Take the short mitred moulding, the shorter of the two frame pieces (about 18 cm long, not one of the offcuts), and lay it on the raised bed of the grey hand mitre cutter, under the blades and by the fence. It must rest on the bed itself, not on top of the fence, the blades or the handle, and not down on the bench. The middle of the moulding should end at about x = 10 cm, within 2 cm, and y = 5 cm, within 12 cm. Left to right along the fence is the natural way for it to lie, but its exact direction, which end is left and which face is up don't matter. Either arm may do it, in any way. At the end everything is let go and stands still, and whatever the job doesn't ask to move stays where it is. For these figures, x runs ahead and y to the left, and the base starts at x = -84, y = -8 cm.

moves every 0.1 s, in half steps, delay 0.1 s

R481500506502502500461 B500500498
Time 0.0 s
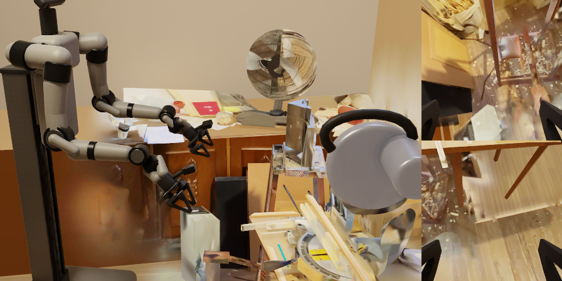C520 R485692621571567479490481402083e369639645 L500695757573568502484520403089e384638763

R459504509504502501461 L501498504
R434510517508504503474 L501498504
R415520513509506507495 L501498504
R429520511507504505500 L501498504
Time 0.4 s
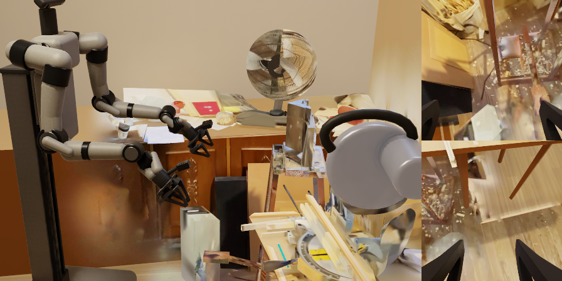C520 R475691625571568482488487402049e360642647 L500695757573568502484520403089e384638763

R431516513506504503500e441518526 L501498504
R425510514506506503500e433518531
R428512517508504503500
R427518525511504505500
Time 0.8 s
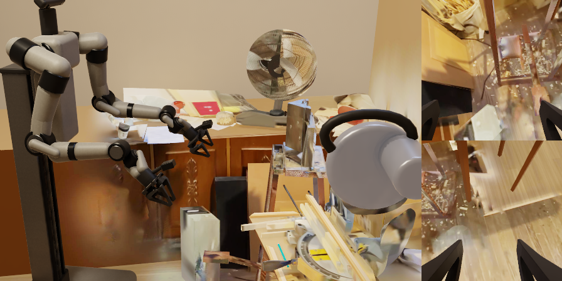C520 R465691627571568483486490402049e350644650 L500695757573568502484520403089e384638763

R426512519508504503500
R432512519508504503500
R438516516506502503500
R447512511504502503500
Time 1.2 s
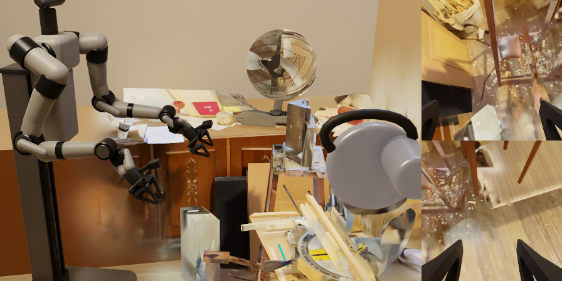C520 R453691631571569485483496402049e339645654 L500695757573568502484520403089e384638763

R457510510504502503500e465500523
R465508507e473500522
R474508505502502502500
R478508505
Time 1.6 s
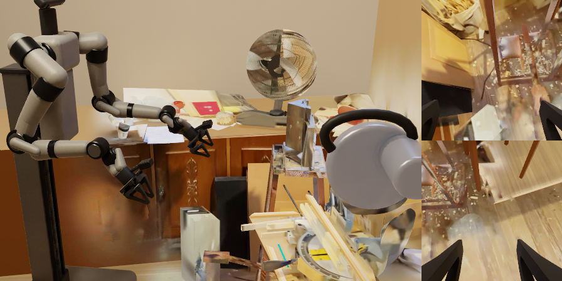C520 R447692632570570486483498402049e333645657 L500695757573568502484520403089e384638763

R478508503502502502500
R478506503
R478506505504502501500
R481506506
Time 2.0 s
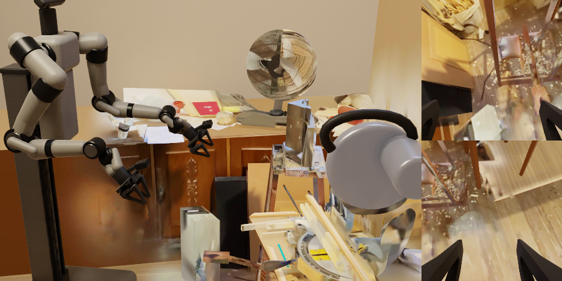C520 R444692633570570486482498402049e331645659 L500695757573568502484520403089e384638763

R484506504
R488506503
R494504503
R496504502
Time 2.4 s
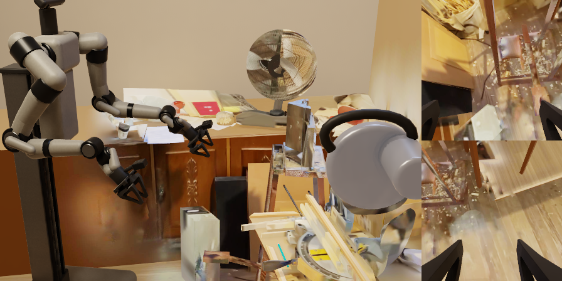C520 R443692633570570486481499402049e329644659 L500695757573568502484520403089e384638763

R496504502
R496504502
R496504501
R496504501
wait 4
B505499503
B510499506
B515498508
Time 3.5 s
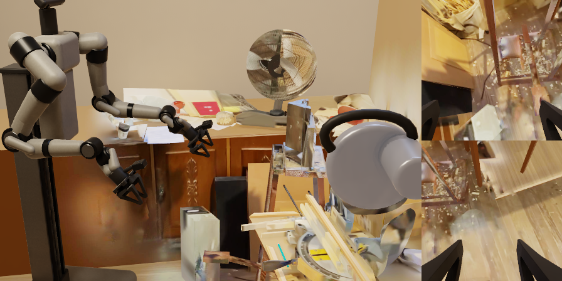C520 R443693633569571486481499402049e330644659 L501695757573568502484520403089e385638763

B518498508
B519497509
B519497509
B519497508
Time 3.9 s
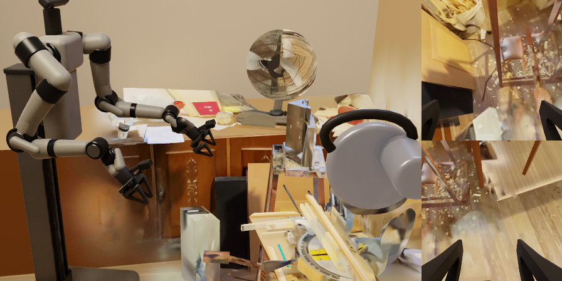C520 R449693634570571488483499401049e336644658 L505695759573568503486520403089e389638763

B519497508
B519497509
B519497509
B519497509
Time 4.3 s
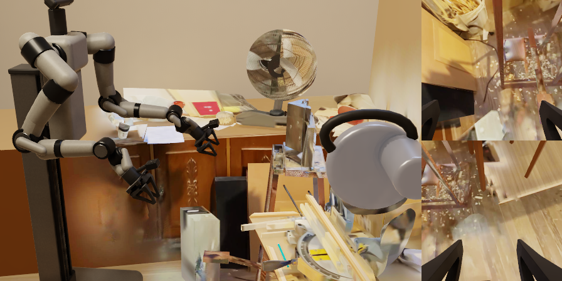C520 R455693635570571489485499401049e341644657 L509695761573568504487520403089e392638763

B519497509
B518497509
B518497509
B518497509
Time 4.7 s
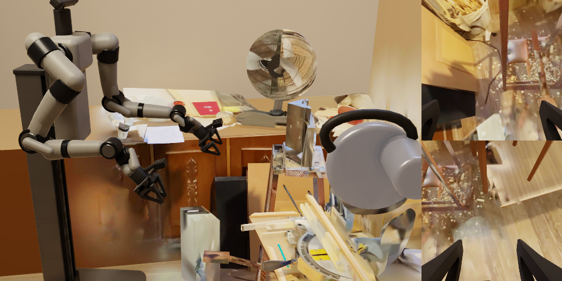C520 R461693636570571490487499401049e346644656 L512695763573568506489520403089e396638762

B519497509
B519497508
B519497508
B519497509
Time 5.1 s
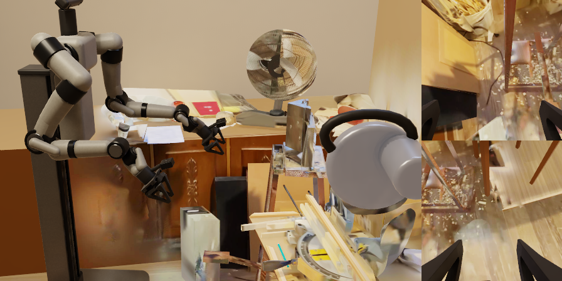C520 R467693637570571491489499401049e352644655 L516695765573568507491520402089e400638762

B519497509
B519497509
B519497509
B519496509
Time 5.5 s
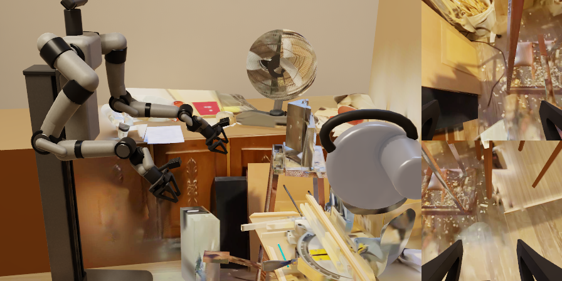C520 R474693638570571493491499400049e359644653 L520695767573568509493520402089e404638762

B519496509
B519496509
B519497508
B518497509
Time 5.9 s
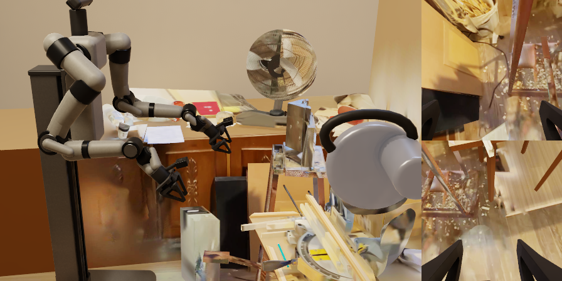C520 R479693639570571494492499400049e364644653 L524695769572568510495520402089e407638762

B518497509
B518497509
B519497509
B519497508
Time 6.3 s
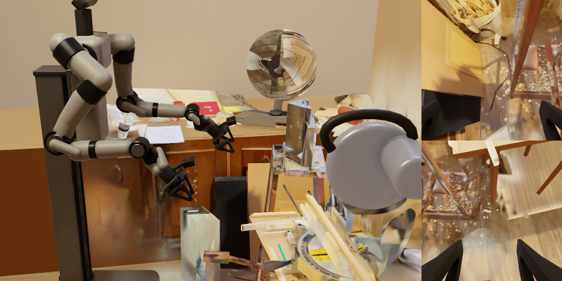C520 R485693640571571495494499400049e370644652 L527695771572568511497520402089e411638762

B519497509
B519497509
B519497509
B519498509
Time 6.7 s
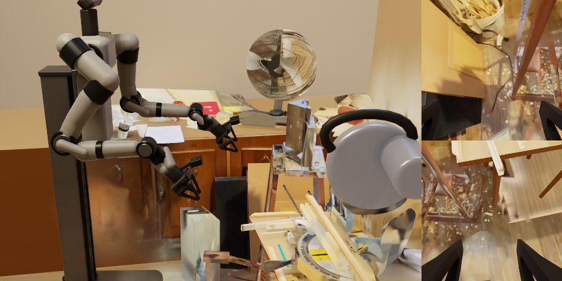C520 R492693642571571497496499400049e376644651 L531695773572568513499520402089e416638762

B519498509
B519498509
B519498508
B519498508
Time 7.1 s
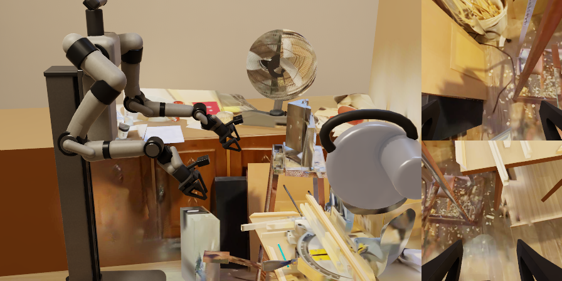C520 R498693643571571498498499400049e382644650 L534695775572568514500520402089e419638762

B519498509
B519499509
B519499509
B519499509
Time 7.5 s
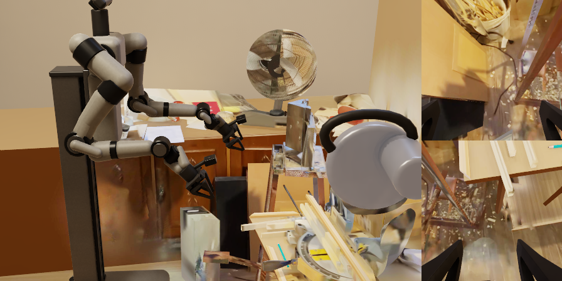C520 R504693645571571500500499400049e388644649 L538695778571568515502520402089e423638762

B519499509
B519498509
B519498509
B519498509
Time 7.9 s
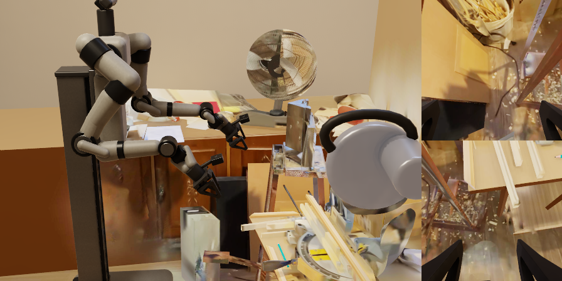C520 R510693647571571501502499400049e394644649 L542695780571568517504520402089e427638762

B519499509
B519499508
B519499508
B519499509
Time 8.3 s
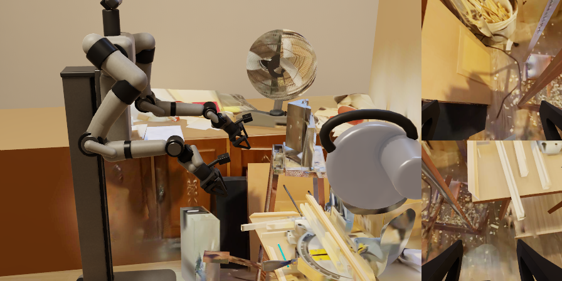C520 R516693648571571502504499400049e399644649 L545695782571568518506520402089e430638762

B519499509
B519499509
B519498509
B519498509
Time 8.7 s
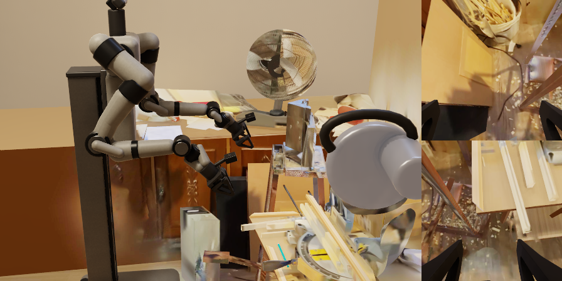C520 R521693651571571503505499400049e405644649 L548695785571568519508520402089e434638763

B519498509
B519499509
B519499508
B519499508
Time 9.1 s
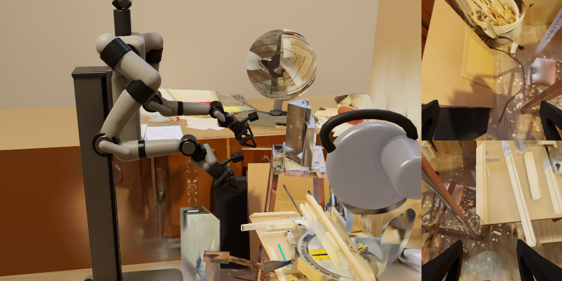C520 R527693653571571505507499400049e411644649 L552695787570568521510520402089e438638763

B519499509
B519498509
B519498509
B519498509
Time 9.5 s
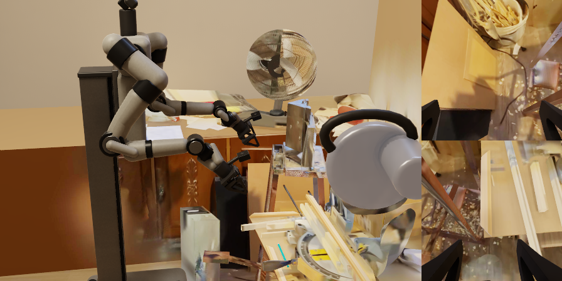C520 R534693655570571506509499400049e418644649 L555695790570568522512520403089e442638764

B519499509
B514499506
B509500503
hold
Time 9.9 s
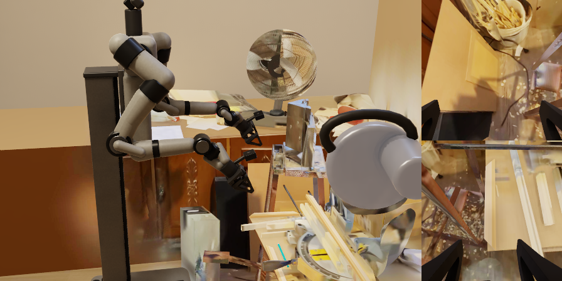C520 R538693657570571507511499401049e422644649 L558695792569568523513520403089e445638764

hold
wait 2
R508514501
R514530502
R522548502
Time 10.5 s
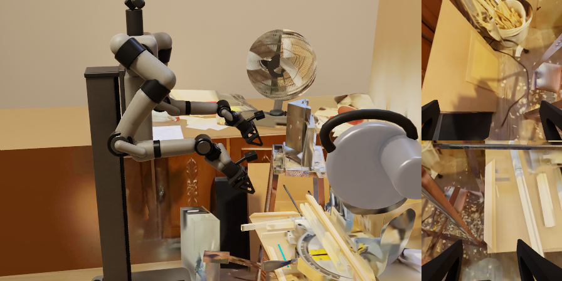C520 R539696656569572507510499401049e424645649 L558695792569568523513520403089e445638764

R527548507
R524536504
R519526505501500496500
R517522505
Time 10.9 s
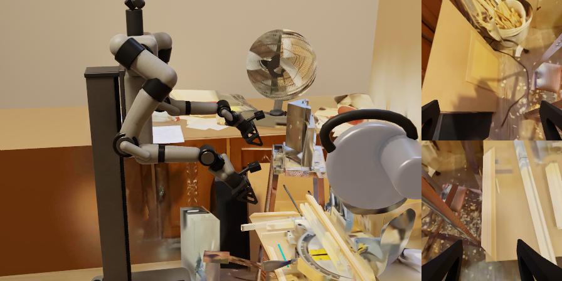C520 R542705657570571507510500401049e428645650 L558695792569568523513520403089e445638764

R513524506
R513520506
R513510506
R510506504
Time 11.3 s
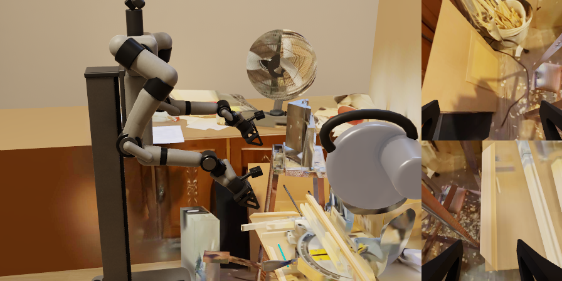C520 R544710657570571507510500400049e430646651 L558695792569568523513520403089e445638764

R509508506
R507512505
R507512507
R507508505
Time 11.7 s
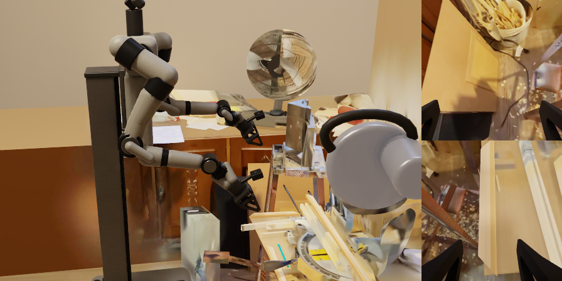C520 R544712657570571507510500400049e431646651 L558695792569568523513520403089e445638764

R507504505
R507498505
R507496505
R505496505
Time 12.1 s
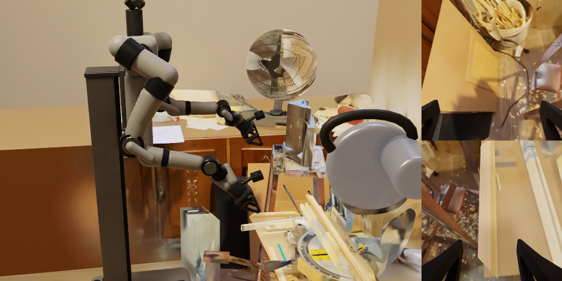C520 R544713657570571507510500400049e432646651 L558695792569568523513520403089e445638764

R505496505
R505496505
R503496505
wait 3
R506510501500502500500
R510516502
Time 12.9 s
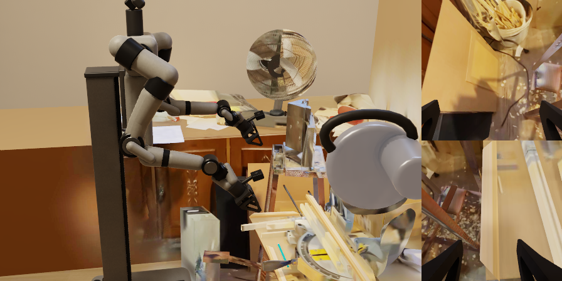C520 R545714658571570507510500400049e433646652 L558695792569568523513520403089e445638764

R510518502
R508512499
R506512499
R504514499
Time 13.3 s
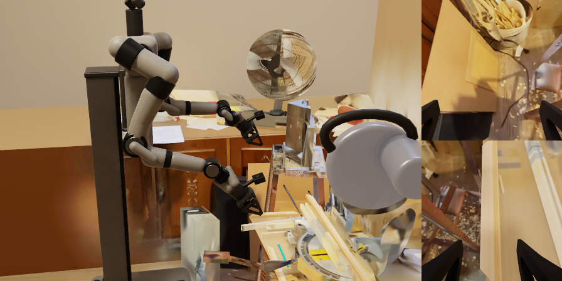C520 R547717658571570507509500400049e435646653 L558695792569568523513520403089e445638764

R504510501
R502508500
R502508500
R500508498500500502460
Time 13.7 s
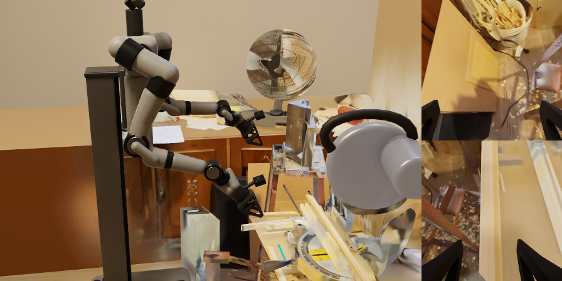C520 R547719658571570507509500400042e436646653 L558695792569568523513520403089e445638764

R500504500500500502460
R502498498500500500464
R500500500500500500482
R498502500500500502482
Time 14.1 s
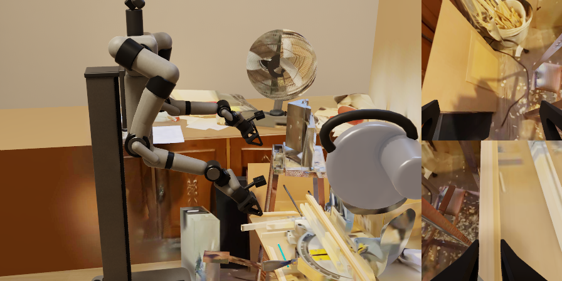C520 R547719658571570507509500400019e435646652 L558695792569568523513520403089e445638764

R498502500500500502482
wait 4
R482484497500496500490
R466468496500490500490
R443462492500484500490
R423476489501480504490
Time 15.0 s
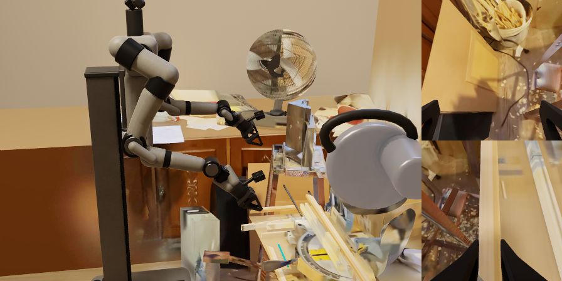C520 R543711659572569513518500402019e428645648 L558695792569568523513520403089e445638764

R416480483499478506490
R421458478497470504490
R424434479500462502490
R454416474498460502490
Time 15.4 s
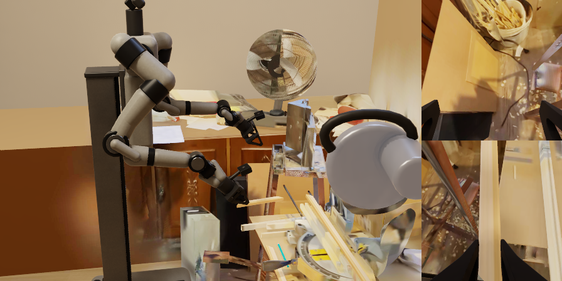C520 R530700654567569528539500408019e418639636 L558695792569568523513520403089e445638764

R481410479499460504490
R528408480500458502490e537460413
R557412477498458500490e570462413
R570436482498464500490
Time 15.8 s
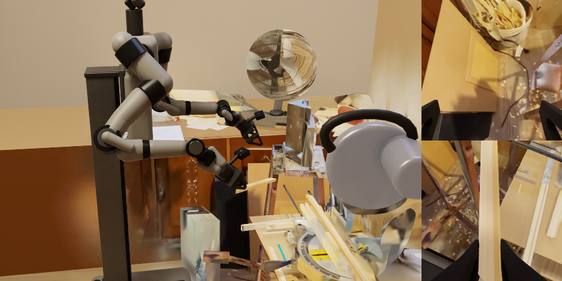C520 R533685652557569544561501421019e420632623 L558695792569568523513520403089e445638764

R570454480496472499490
R565464487500474500490
R543472495500482500490
R551474499500480498490
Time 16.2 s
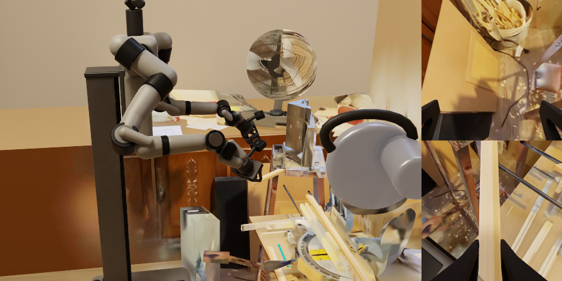C520 R546677647549571551573499431019e436627613 L558695792569568523513520403089e445638764

R556482504502472500490
R566478493498474498490
R576466497497470493490
R574476509498464498490
